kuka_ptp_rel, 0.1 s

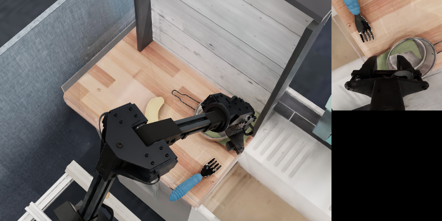R joints -8 25 15 5 49 9, 345 -43 39, 2 5 -100, 36 93 5, 37. Camera 35 -170 885, 28 28 -92, 70 -71 0

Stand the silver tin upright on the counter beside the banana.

PTP_REL {A1 0.07, A2 0.40, A3 0.01, A4 -0.24, A5 -0.15, A6 0.88}
GRIP(0.0)
